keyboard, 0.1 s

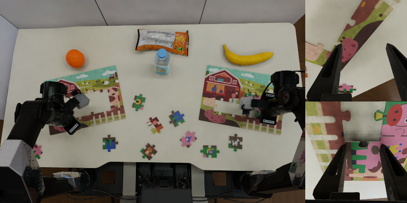R 361 825 116, 0 100 1, 19 -1 98, 44. L -331 784 79, 0 100 0, 72 -1 -70, 59. Camera 849, -5 98 19, 100 5 0

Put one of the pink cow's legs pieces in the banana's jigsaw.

R> x6 L> x1
